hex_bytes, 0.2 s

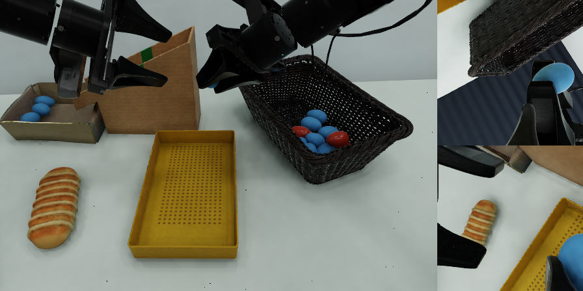R -15 236 407, -73 66 18, 64 57 51, 26. L -86 196 404, 83 50 25, 3 -49 87, 64. Camera 416, -2 66 75, 100 2 0

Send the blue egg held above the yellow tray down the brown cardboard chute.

80872B83983B8968D6D957F67DF82A7D37D47B05B1
